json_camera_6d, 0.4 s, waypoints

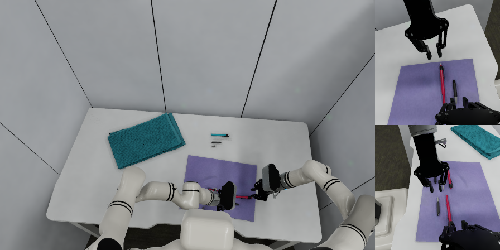R 277 283 1235, -49 38 78, 9 -87 49, 22. L 164 322 1246, 48 27 84, -10 96 -26, 21. Camera 1316, -1 -48 -87
{"right": {"position": [0.277, 0.283, 1.235], "rotation": [-0.866, -0.312, -0.392, 0.093, -0.869, 0.486], "gripper": 0.022}, "left": {"position": [0.164, 0.322, 1.246], "rotation": [0.874, -0.036, -0.485, -0.103, 0.961, -0.257], "gripper": 0.021}}

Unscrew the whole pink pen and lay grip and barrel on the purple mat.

{"right": {"position": [0.295, 0.266, 1.201], "rotation": [-0.869, -0.313, -0.384, 0.097, -0.868, 0.488], "gripper": 0.031}, "left": {"position": [0.131, 0.298, 1.215], "rotation": [0.874, -0.035, -0.484, -0.101, 0.962, -0.252], "gripper": 0.029}}
